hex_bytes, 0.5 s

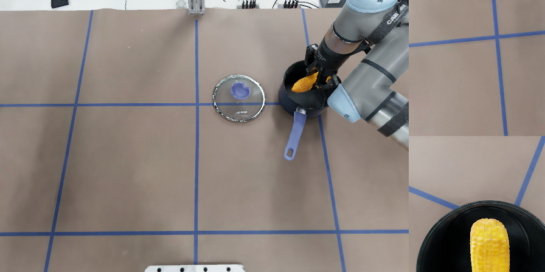R 314 681 417, 0 100 0, 36 0 -93, 34. L -880 575 233, -3 100 -1, 100 3 -7, 88. Camera 784, 0 94 34, 100 0 0

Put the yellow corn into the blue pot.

80480A93F800800800FFD800800800800800800000
